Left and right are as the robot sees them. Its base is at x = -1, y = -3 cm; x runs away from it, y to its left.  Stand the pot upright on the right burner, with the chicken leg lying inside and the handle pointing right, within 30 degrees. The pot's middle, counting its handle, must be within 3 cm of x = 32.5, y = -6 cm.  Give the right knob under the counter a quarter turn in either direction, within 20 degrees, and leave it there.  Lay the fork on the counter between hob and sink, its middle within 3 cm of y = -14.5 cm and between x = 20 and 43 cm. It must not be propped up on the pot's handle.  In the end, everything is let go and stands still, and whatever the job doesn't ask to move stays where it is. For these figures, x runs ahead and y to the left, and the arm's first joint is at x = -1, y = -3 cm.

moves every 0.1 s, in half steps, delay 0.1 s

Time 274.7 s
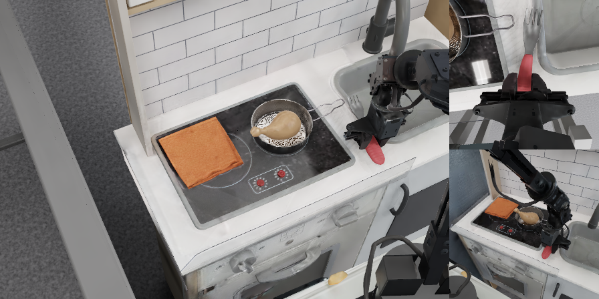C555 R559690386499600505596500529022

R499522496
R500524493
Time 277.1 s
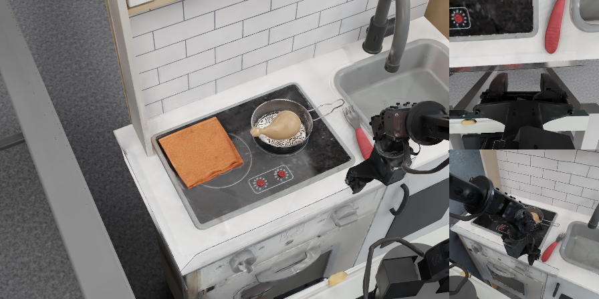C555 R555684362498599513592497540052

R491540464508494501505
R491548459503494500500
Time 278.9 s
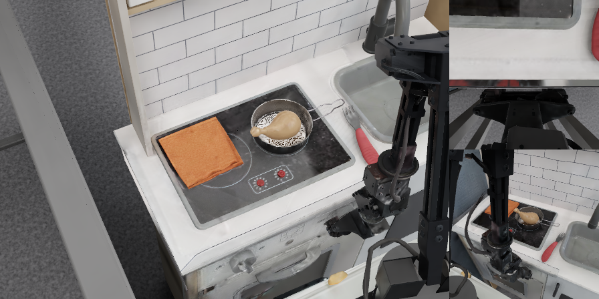C555 R551712363486592536590496544056

R500502507
R501500504
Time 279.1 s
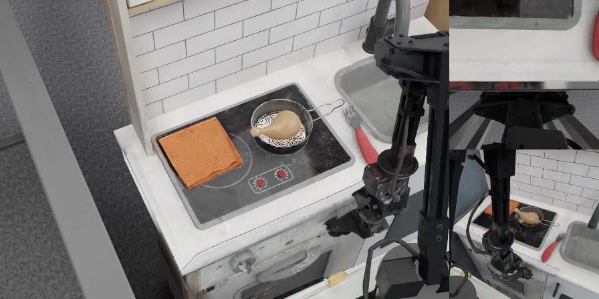C555 R551712364486592536590496544056

R501500504
R499500506
R501500504
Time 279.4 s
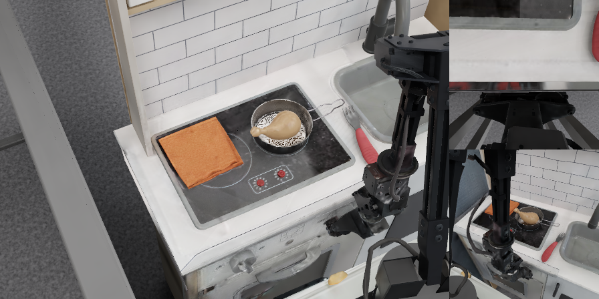C555 R551712364486592536590497544056

hold
hold
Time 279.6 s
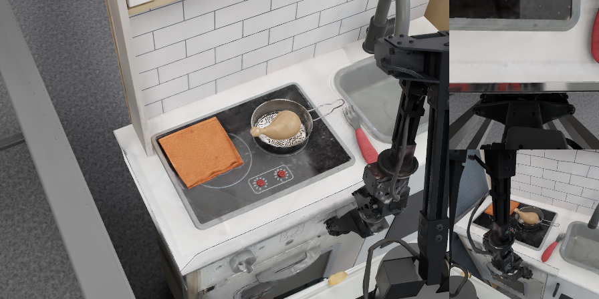C555 R551712364486592536590497543056

hold
R500500500500502500460
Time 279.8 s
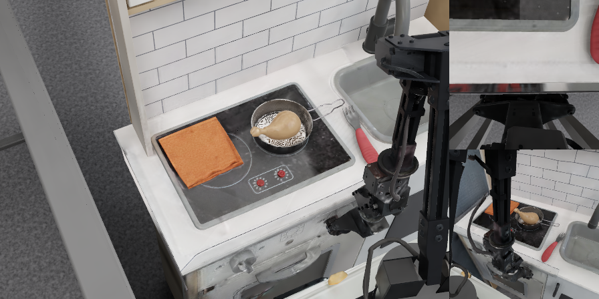C555 R551712364486592537590497543056

R498500501500500500460
R500500500500500500460
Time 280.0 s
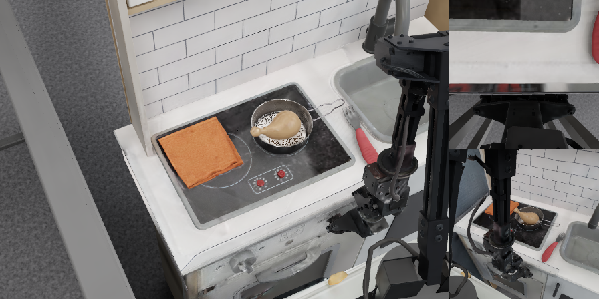C555 R551712364485592536590497544042

R503500500500502500460
R501500502500502500460
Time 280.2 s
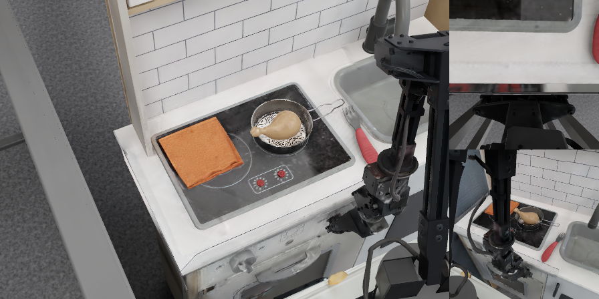C555 R551712364485592536590497544042

R500500500500502500460
R504500495506500485490
R506500491512498469490
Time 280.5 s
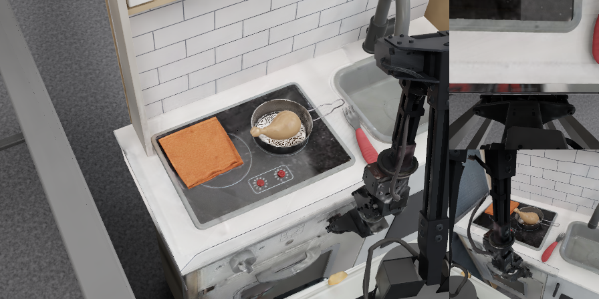C555 R551712364488592538589493544042

R499500496515498466490
R496498505517498467490
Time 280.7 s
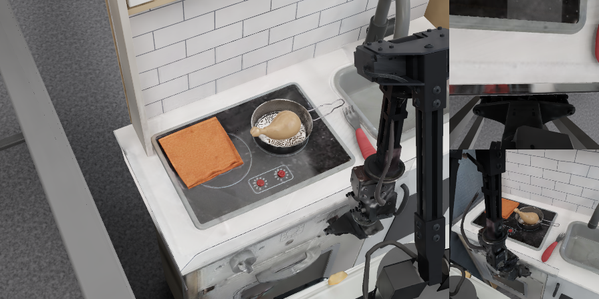C555 R551712364500590543588480543042

R498498504519498466490
R499498498518498464490
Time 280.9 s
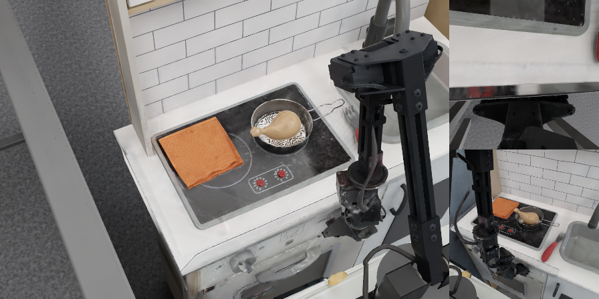C555 R552712364511587548585467542042

R500498500518498464490
R500498500519498466490
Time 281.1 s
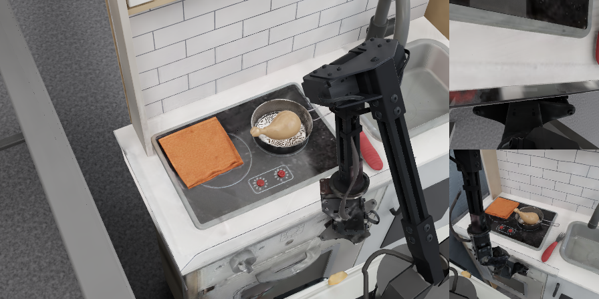C555 R552712365521582553580454539042

R500498500521496464490
R502498499519496463490
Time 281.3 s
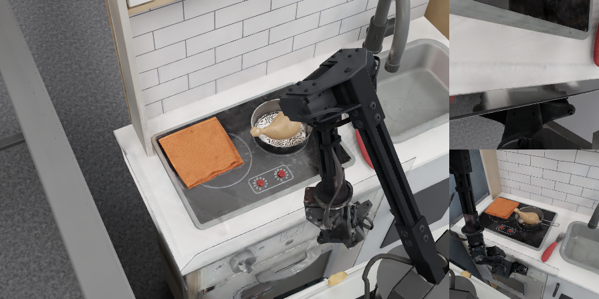C555 R552712365531575558573442536042

R500498500519496463490
R500498500519496463490
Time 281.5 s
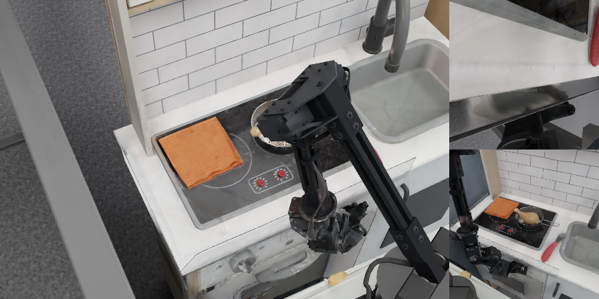C555 R553712365540567563565431532042

R503496500518496461490
R503496500518496461490
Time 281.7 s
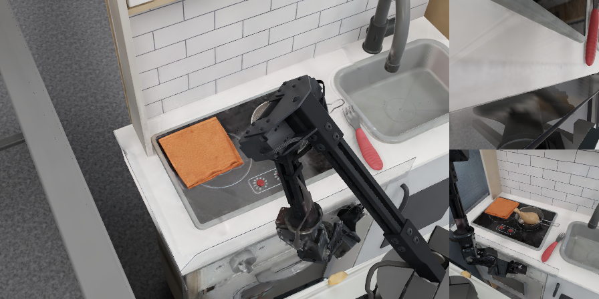C555 R553712365548557567556422527042

R500496500519498463490
R503496500519498463490
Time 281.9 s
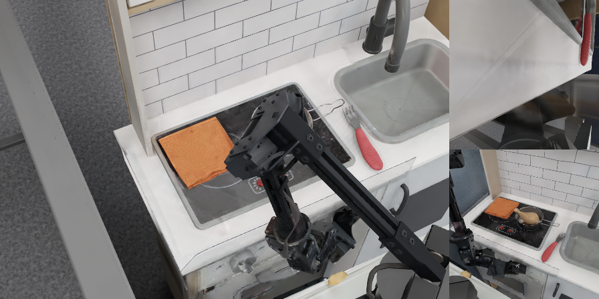C555 R553712365555546570546414521042

R503496500519498463490
R503496500518498461490
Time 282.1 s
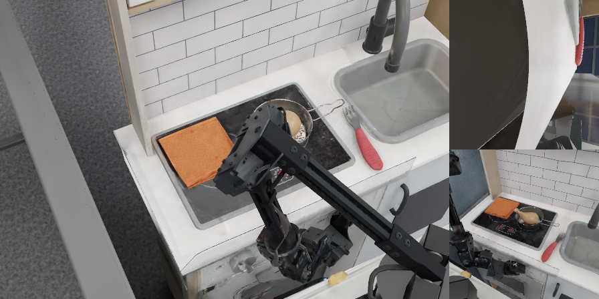C555 R553712365560535572535407516042

R502496499518496461490
R503494500518498461490
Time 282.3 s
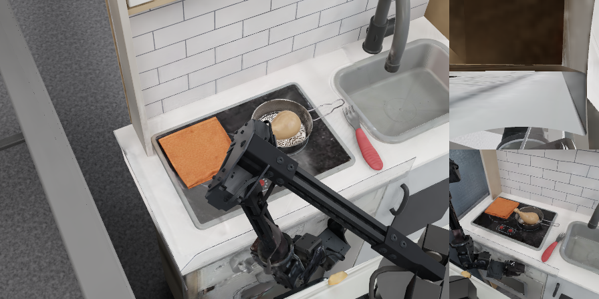C555 R554712365563522574522403510042

R501494502518498461490
R503494500520498460490
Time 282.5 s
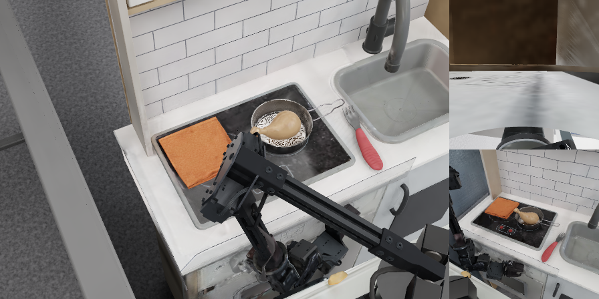C555 R554712365565509575510401503042

R503496500511498474490
R503498500503498490490
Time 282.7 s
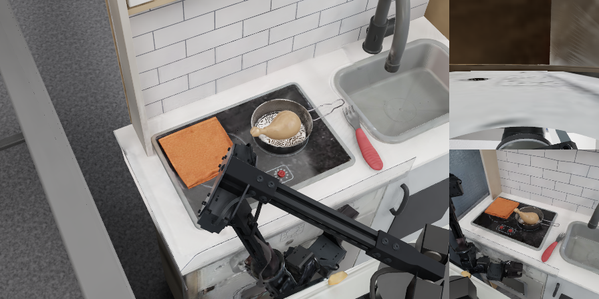C555 R554711365566499575500400498042

hold
hold
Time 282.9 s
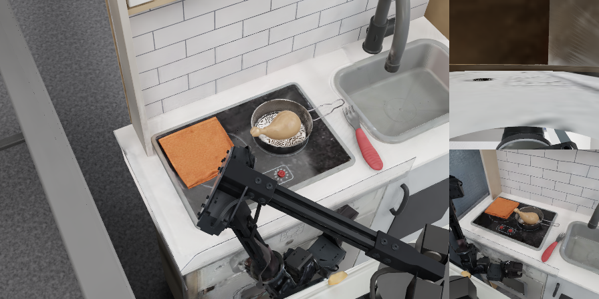C555 R554711365566499575500400498042

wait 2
R500498500500498497516
R500498500500498497516
R500498500502498499514
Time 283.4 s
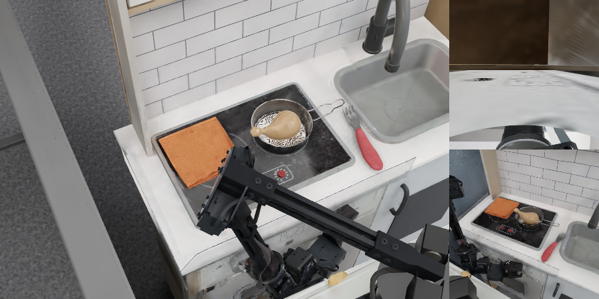C555 R554711366565497576499400498054

hold
hold
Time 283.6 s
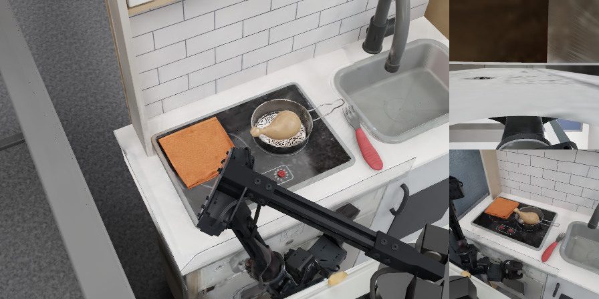C555 R554711365565497576498400498055

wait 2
R498496484496508505500
R497494470493514510500
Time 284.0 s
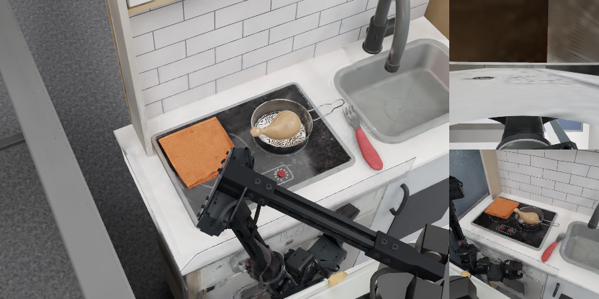C555 R555711365567497574499400498056

R496494468493514510500
R488496481496506508500
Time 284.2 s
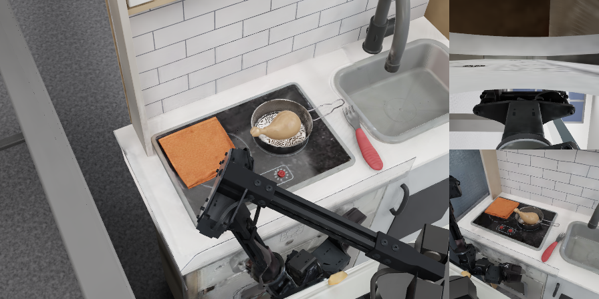C555 R556710361572501570502400500056

R489494486496504508500
R489492486494506509500
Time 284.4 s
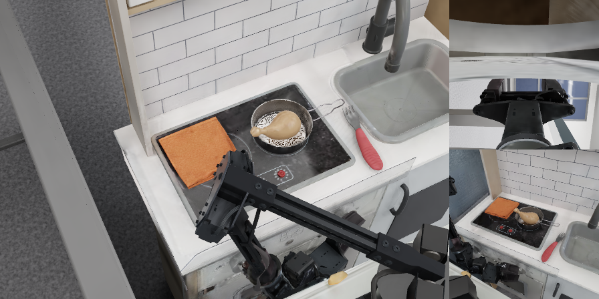C555 R556710360573503568504400500056

R486492485494506509500
R488494487494506509500
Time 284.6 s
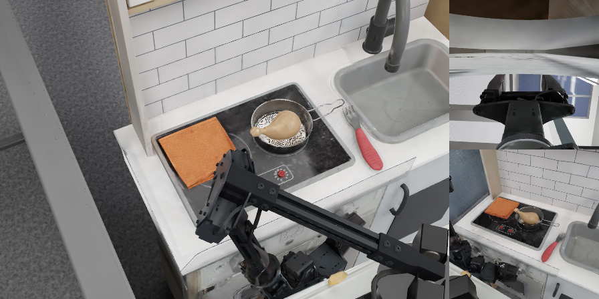C555 R555709359574506567506400501056

R488494487494504509500
R489494486494504509500
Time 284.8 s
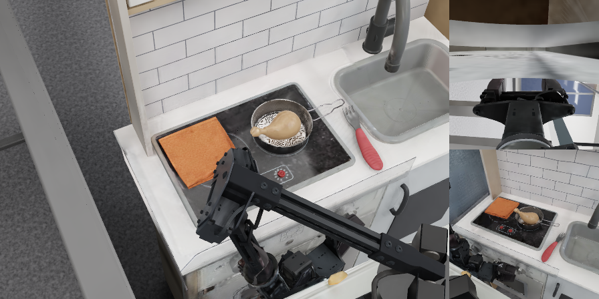C555 R554708358576508565508400503056

R490496487496504508500
R492498493
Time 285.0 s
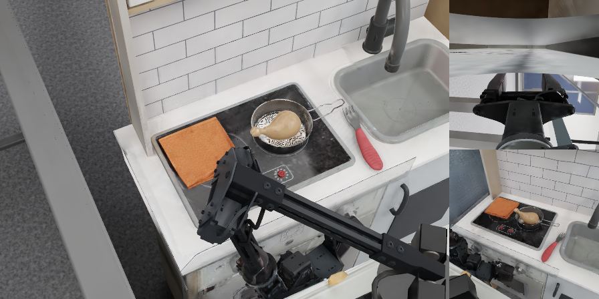C555 R553708356576510564511401503056

R493500498
R496500498
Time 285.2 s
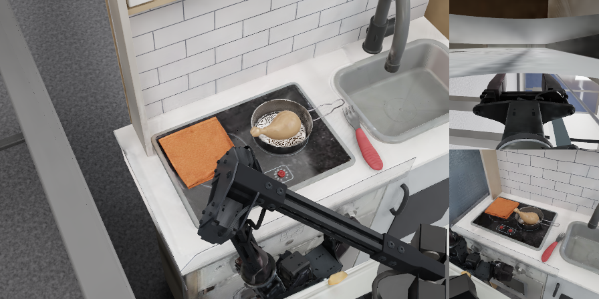C555 R553708356576511564511401503056

R496500498
R496500498
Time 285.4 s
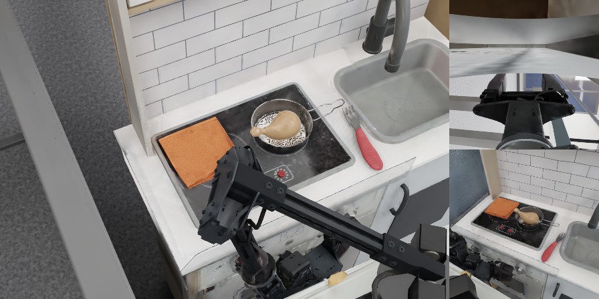C555 R553708356576511564511401504056

hold
hold
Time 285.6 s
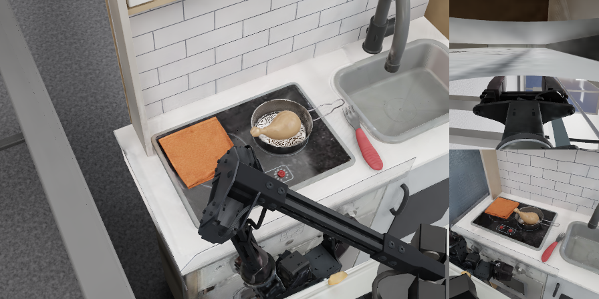C555 R553708356576512564512401504056

hold
hold
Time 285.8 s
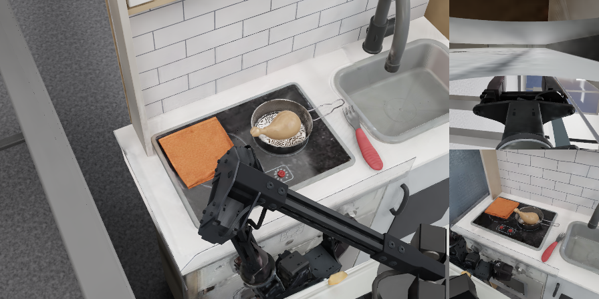C555 R553708356576512564512401504056

hold
hold
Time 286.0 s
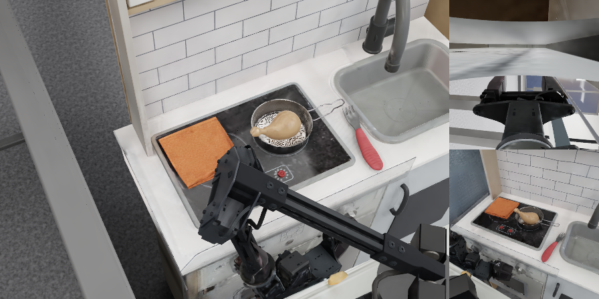C555 R553708356576512564512401504056

hold
hold
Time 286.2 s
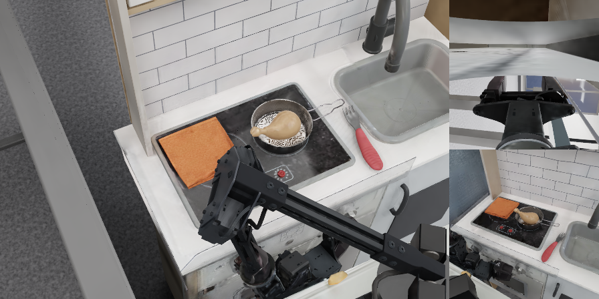C555 R553708356576512564512401504056

hold
hold
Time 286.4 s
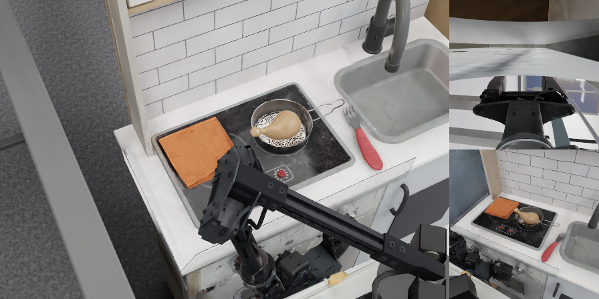C555 R553708356576512564512401504056

hold
hold
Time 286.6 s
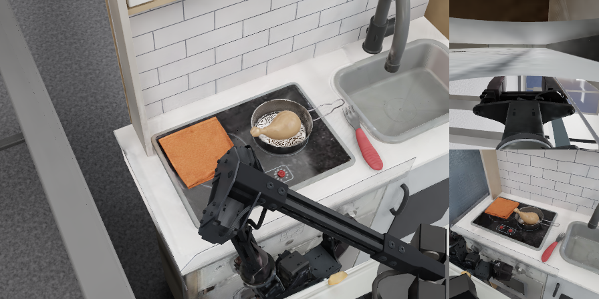C555 R553708356576512563512401504056

hold
hold
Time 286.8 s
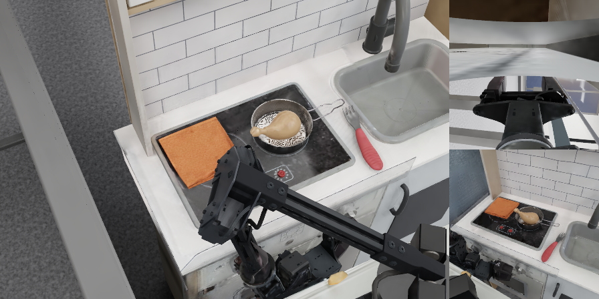C555 R553708356576512563512401504056

done
